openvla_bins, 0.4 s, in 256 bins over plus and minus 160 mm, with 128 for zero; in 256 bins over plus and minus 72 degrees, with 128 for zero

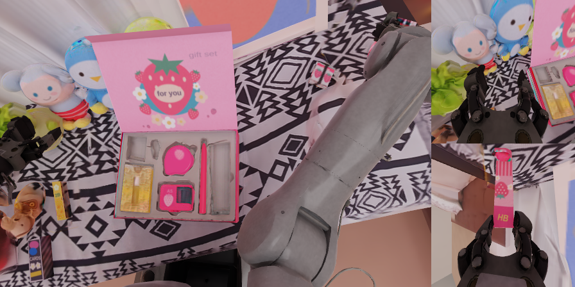R 391 -241 556, 46 -52 73, -87 -41 26, 41. L -401 -35 611, 30 -65 70, 95 22 -20, 65. Camera 705, -16 -21 -96

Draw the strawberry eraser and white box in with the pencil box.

115 148 126 126 127 132 0 128 128 128 128 128 128 140
